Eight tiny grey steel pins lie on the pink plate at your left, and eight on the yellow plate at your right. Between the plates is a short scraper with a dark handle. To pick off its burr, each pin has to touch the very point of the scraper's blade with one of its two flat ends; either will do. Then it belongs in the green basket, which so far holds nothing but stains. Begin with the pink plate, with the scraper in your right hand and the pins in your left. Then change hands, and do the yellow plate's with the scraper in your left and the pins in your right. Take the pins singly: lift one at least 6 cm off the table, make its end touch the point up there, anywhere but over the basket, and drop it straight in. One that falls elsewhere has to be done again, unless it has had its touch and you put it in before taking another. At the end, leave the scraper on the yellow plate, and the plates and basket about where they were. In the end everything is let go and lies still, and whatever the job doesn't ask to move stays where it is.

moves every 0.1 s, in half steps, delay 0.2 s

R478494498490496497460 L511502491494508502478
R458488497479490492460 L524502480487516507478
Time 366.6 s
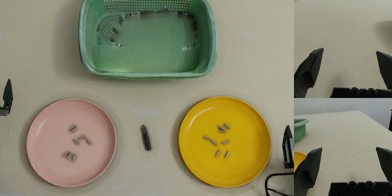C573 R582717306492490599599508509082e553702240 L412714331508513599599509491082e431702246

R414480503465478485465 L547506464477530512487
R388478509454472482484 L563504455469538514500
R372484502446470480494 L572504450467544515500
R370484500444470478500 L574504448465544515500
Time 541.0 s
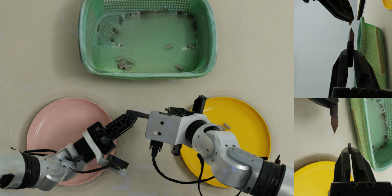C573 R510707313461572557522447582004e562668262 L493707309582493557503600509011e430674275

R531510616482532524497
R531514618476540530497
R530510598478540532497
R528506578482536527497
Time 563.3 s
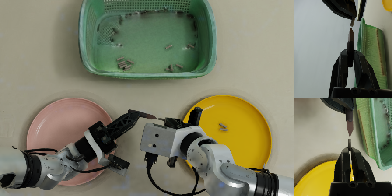C573 R508708306462572558522446581004e562675260 L494706310582492557503600509011e431674275

R533498582496506502497
R528504596491512509497
R526508604487518515497
R523514611480530526497
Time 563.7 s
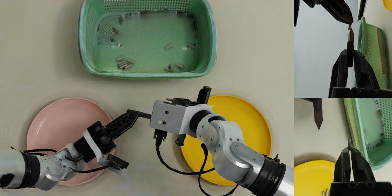C573 R512707318462572558524447581004e560673262 L493706309582492557503600509011e430674275

R525518614476538532497
R520516595478536532497
R522512574482532527497
R519506541489520517514
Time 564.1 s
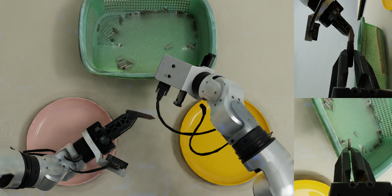C573 R513709336460572556543461581004e551674270 L493706309582492557503600509011e430674275

R511500517495510508511
R508496505498504502508
R500494502
R500494502
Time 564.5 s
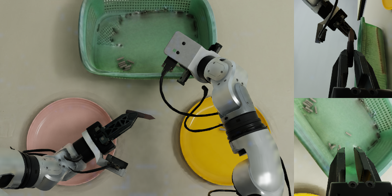C573 R516711343460572556555470578013e544674274 L493706309582492557503600509011e430674275

R498494500
R498496500
hold
hold
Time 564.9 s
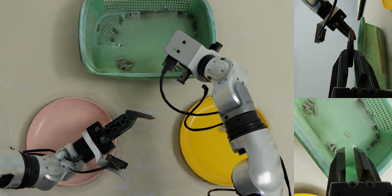C573 R515711343459572556555470578013e544674274 L493706309582493557503600509011e430674275

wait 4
R513496481498510502500
R525492460498520506500
R538488427495538512500
R539486407493548517500
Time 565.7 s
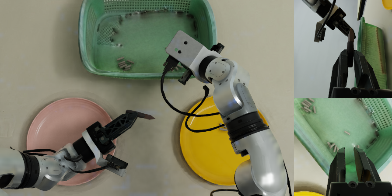C573 R518710342462573558558470576013e546675273 L493706309582493557503600509011e430674275

R542490396491558519510
R542492400494562521510
R547504408494568521506
R553512414496572520500
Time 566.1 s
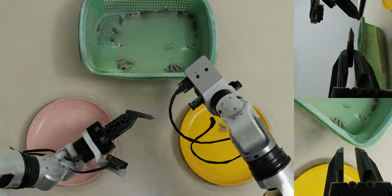C573 R526712326475573563581480555020e557682262 L493706309582493557503600509011e430674275

R554524421495570518500
R558534427495566514500
R547544440495556512500
R534550447495548512500e496530426
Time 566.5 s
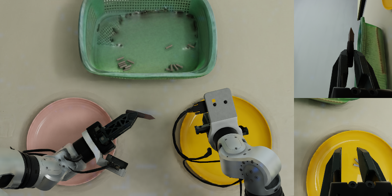C573 R533717311494575566598494517023e551699251 L493706309582493557503600509011e430674275

R523544466497534508500e511512439
R512538479498522504500
R497522492500508504500
R500514494
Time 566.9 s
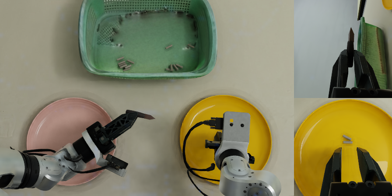C573 R540724303507577563599500490023e550704241 L493706309582493557503600509011e430674275

R498508494
R497508492
R497508492
R497508492
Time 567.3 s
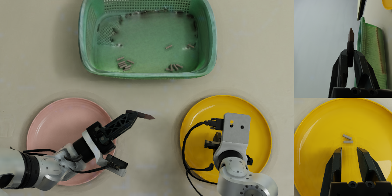C573 R540726303507577564599501487023e549705239 L493706309582493557503600509011e430674275

R498506494
R500504496
hold
hold
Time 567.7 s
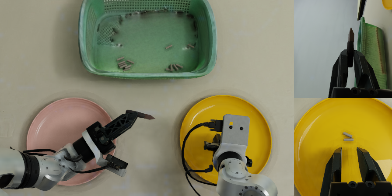C573 R540727303507577563599501487023e549705238 L493706309582493557503600509011e430674275

hold
R501506510500500502511
R504510522500500502511
R506514528500500502507
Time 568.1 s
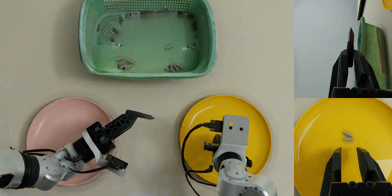C573 R539727303507577563599501488025e549705238 L493706309582493557503600509011e430674275

R508514527
R508512521
R505508514498500500491
R502506506500500500491
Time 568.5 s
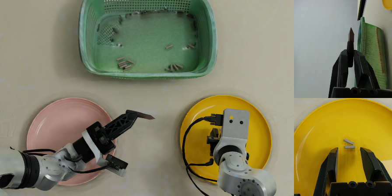C573 R540729307506577563599503488033e550704240 L493706309582493557503600509011e430674275

R502508502500500500494
R502512502
R504510502
R504510500
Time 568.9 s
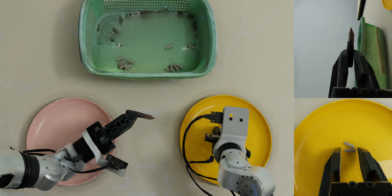C573 R540730308505577563599503489025e550704241 L493706309582493557503600509011e430674275

R504510500
R504508500
R504506500
R504506498498502500475
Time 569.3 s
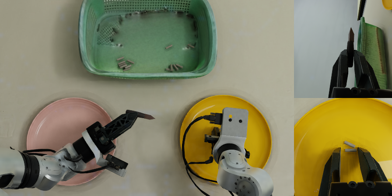C573 R540732308505577564599503489025e550704240 L493706309582493557503600509011e430674275

R504506496498502500475
R500506496498500500485
R502506496498500500485
R500506496498500500485
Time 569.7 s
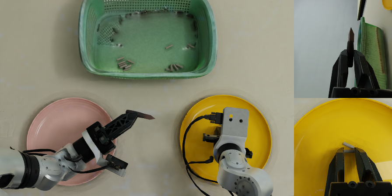C573 R540732308506576564599503488016e550704240 L493706309582493557503600509011e430674275

R500506496
R500506496
R500506496
R500506496
R502506496
R502498496
R500492496
R499490490
R499490486
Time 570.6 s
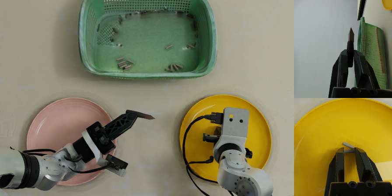C573 R540732308506577564599503488016e550704240 L493706309582493557503600509011e430674275

R499488486
R498488494
R498492500
R498498502
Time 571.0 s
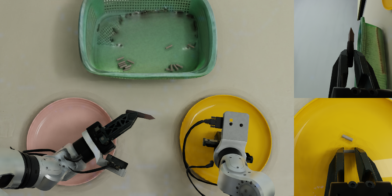C573 R540732305506578562599502488016e550705238 L493706309582493557503600509011e430674275

R500500502
R500498504
R500498504502500500514
R500498504500500498507
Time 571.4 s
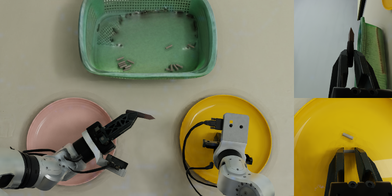C573 R540732305505578563599503488016e550705238 L493706309582493557503600509011e430674275

hold
hold
hold
hold
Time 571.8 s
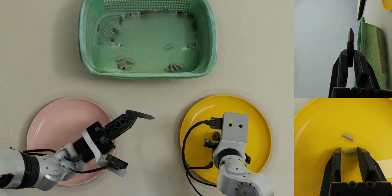C573 R540732305506578563599503488023e550705238 L493706309582493557503600509011e430674275

R500490502
R500480500
R498472502500480500489
R500470502500462500489
R504480502496440496494
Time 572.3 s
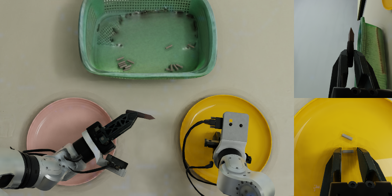C573 R540731305506578562599501489021e551703239 L493706309582493557503600509011e430674275

R498492500492428497500
R502498502491422493500
R498500500492418495500
R502502500492416495500
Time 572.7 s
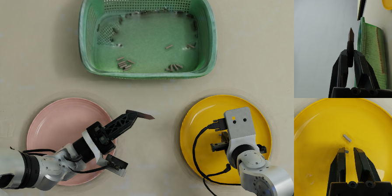C573 R541727305486580558597498525013e562693240 L493706309582493557503600509011e430674275

R504504498492416495500
R508506497491416493500
R512506495491416491500
R518504497493416489500
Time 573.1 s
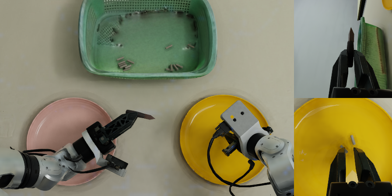C573 R541727305462583541572499569013e567681245 L493706309582493557503600509011e430674275

R518502495493416491500
R518502495493430491500
R520500494495446492500
R520498496498472494500
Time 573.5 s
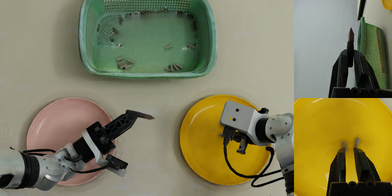C573 R542727304451586515530500596013e565679253 L493706309582492557503600509011e430674275

R512496499500488498500
R506494504
R502492506
R503492508
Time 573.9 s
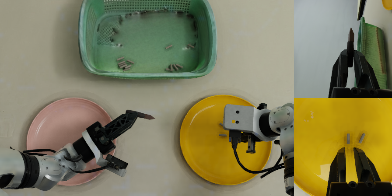C573 R544728303453588503512503599013e562679257 L493706309582492557503600509011e430674275

R503490508
R502492506
R500494504
R500496504
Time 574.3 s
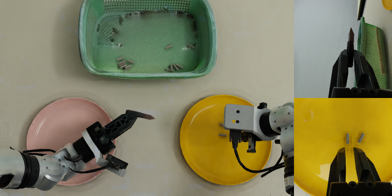C573 R544728303453588503511502599013e562679258 L493706309582492557503600509011e430674275

hold
hold
hold
hold
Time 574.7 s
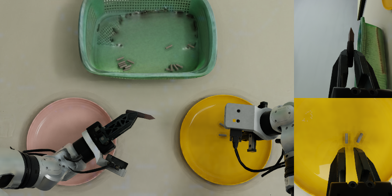C573 R544727303453588504512502599013e562679258 L493706309582492557503600509011e430674275

R488506499498502504500
R480512498497502508500
R474514498495502510500
R478514498495502508500
R488516499496502504500
R496518498
R498518496
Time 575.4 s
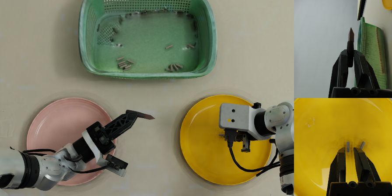C573 R541729303449586502512504599013e561680259 L493706309582492557503600509011e430674275

R500520494
R501520492
R502516494
R502512494
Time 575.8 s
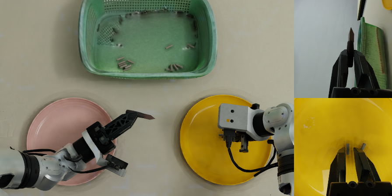C573 R540731303448585503513504599013e560681259 L493706309582492557503600509011e430674275

R500510494498498500487
R500508494498498500487
R500508494e502492504
R500508496e502492502
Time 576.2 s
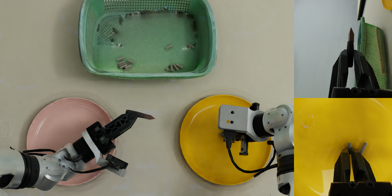C573 R540732303448585503512504599004e560682259 L493706309582492557503600509011e430674275

R500508494
R500506494
R500506494
R500506496
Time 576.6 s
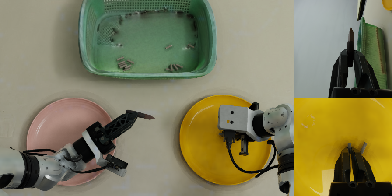C573 R540732303448585503512504599004e560681260 L493706309582492557503600509011e430674275

R500506496
R500506496
R498492496
R498478498
R470454500516504499497
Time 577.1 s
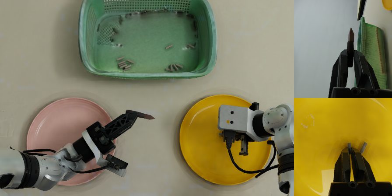C573 R540732303448585503512504599004e560680259 L493706309582492557503600509011e430674275

R442434505534508497497
R410420505552510498497
R388418507558510497497
R386420505560510497497
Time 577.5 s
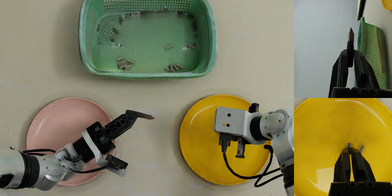C573 R537725303451586514516493598004e565677254 L493706309582492557503600509011e430674275

R390422505560512497497
R400434504552512496497
R408442505546510496497
R438466507528508496497
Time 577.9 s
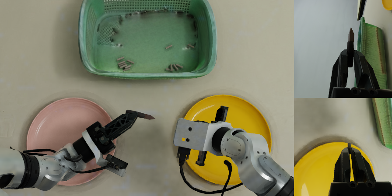C573 R517713304454576546522459589004e567675251 L493706309582492557503600509011e430674275

R466488507512506495497
R490502505
R496502502
hold
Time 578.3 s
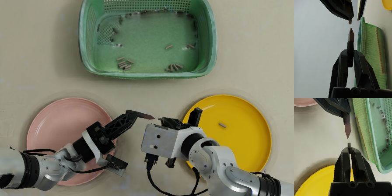C573 R506707305457568559525446580004e562679258 L493706309582492557503600509011e430674275

hold
hold
L504498502
L506496504
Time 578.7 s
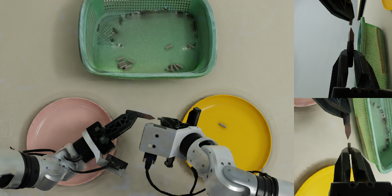C573 R506707306457568559525446580004e561679259 L493706309582492557503600509011e430674275

L508496503
L508496503
L506498502
L506498502
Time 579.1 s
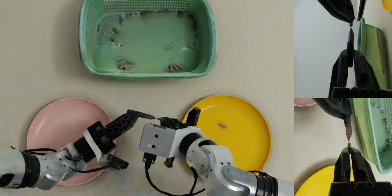C573 R506707306458569559524446580004e561679259 L494706309582493556502600509011e430674275

L506498502
L504498500
L504498500
L504498500
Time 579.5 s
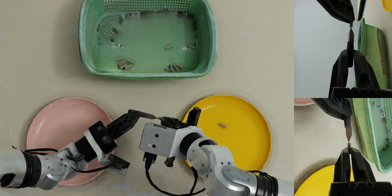C573 R506707306458569559525446580004e561679259 L494706310582493557502600510011e431674276

hold
hold
hold
R496500498
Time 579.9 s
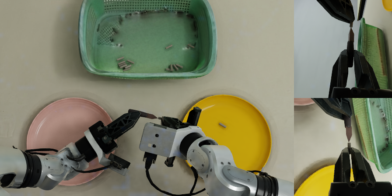C573 R506707306458569560525445580004e561679259 L494706310582493557502600510011e431674276

hold
hold
hold
hold
hold
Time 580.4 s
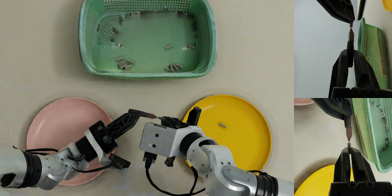C573 R506707306458569560525445580004e561678259 L494706310582493557502600510011e431674276

R506500496 L496500498
R513500493 L490502497
R523498516 L490502497
R538494547 L488504499
R545492581502508500497 L492506499
R546496595500510500497 L492506501
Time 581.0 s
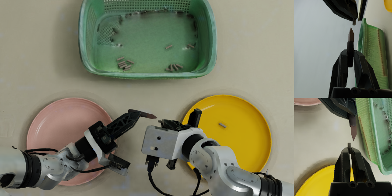C573 R507707306455569557523447582004e562678258 L494705309582492557504600509011e431674275

R543502609492518507497 L492506501
R541508615487524509497 L492506501
R538516619479534518497 L494506498
R540520619474542520497 L496504500
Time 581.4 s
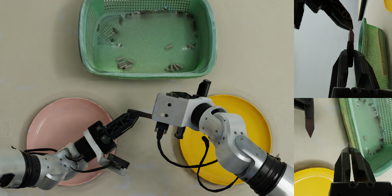C573 R510706321454568557527450582004e559676262 L494706310582492557504600509011e430674275

R538522599476542520497 L498502500
R541518581479538516497
R538510545487526509514
R528502524494516502511
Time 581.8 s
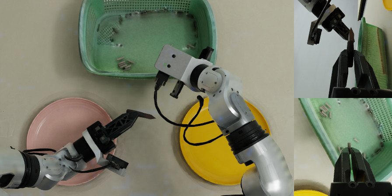C573 R511710339456571555547466582004e547676272 L493706309582492557503600510011e430674275

R527496510500510500508
R517494507502506498500
R515492507
R514494505
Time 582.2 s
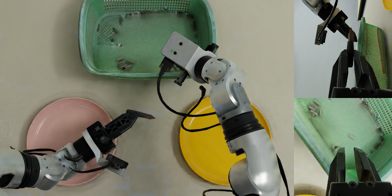C573 R514711343457572554554472580014e543675274 L493706309582492557503600509011e430674275

R512494505
R506496504
R502496502
hold
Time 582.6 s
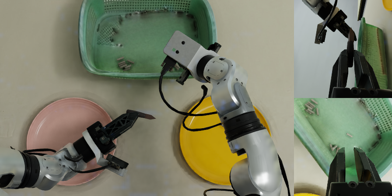C573 R515711343459572555555471579014e543675274 L493706309582492557503600509011e430674275

hold
hold
hold
R513496483498500502500
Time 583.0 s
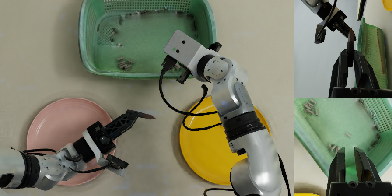C573 R515710343459572556555471578014e544675274 L493706309582492557503600509011e430674275

R526492468494500502500
R545492438488498505500
R548496418485496509500
R555504407483496511500
R539508407481492514500
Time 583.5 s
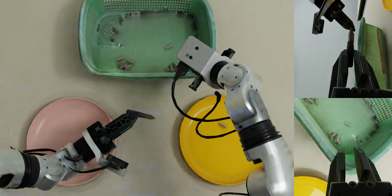C573 R523709337461574554556473578014e551675270 L493706309582492557503600509011e430674275

R545518414479494514500
R548528418479494514500
R542542428481494514500
R539548437483496511500
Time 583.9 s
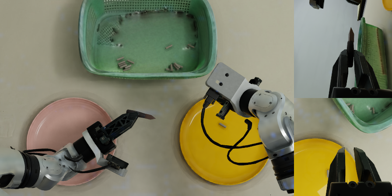C573 R535712321456578544556485581014e563675258 L493706309582492557503600509011e430674275

R530552449485496511500
R531554457487498509500
R520546472492500507500
R515540481494500504500
